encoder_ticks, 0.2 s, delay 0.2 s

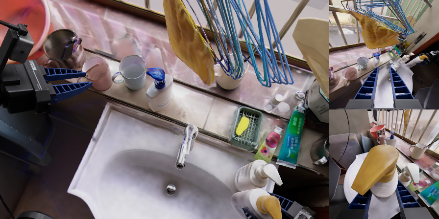R joints -62 -127 84 -140 -5 -33 -25, 253 -157 175, 31 83 -47, 93 -36 -2, 50. L joints 26 77 73 -122 -52 -71 -91, 320 281 353, 63 -62 -47, -52 -78 34, 31. Camera 165 34 859, 31 13 -94, 39 -92 0
1339,607,3002,453,1988,1675,1759,50,2339,2929,2880,656,1459,1243,1011,31

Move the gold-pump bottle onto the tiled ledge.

1358,726,2773,479,2138,1708,2047,9,2339,2929,2880,656,1459,1243,1011,32
